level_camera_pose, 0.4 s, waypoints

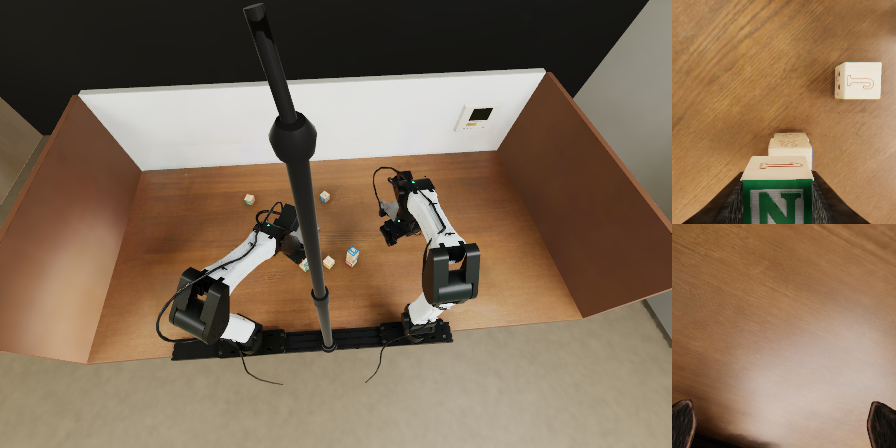R 199 836 453, 0 100 -1, 87 0 49, 79. L -116 884 429, 22 94 27, 76 1 -65, 30. Camera 995, 0 86 52, 100 0 0
R550709363500600499587500549079 L471721357522594527576501435030

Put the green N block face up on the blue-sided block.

R550709363500600499587500549080 L472726357521595525576500434020
